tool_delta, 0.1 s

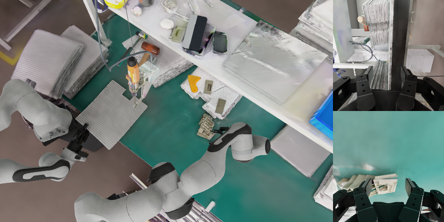R 265 1334 236, -60 76 26, -39 1 -92, 59. L -457 1360 303, 46 -1 89, 1 100 0, 50. Camera 1369, 0 96 28, 100 0 0

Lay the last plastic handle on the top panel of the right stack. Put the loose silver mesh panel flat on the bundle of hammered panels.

R504500508501500501460 L499501511499500500460
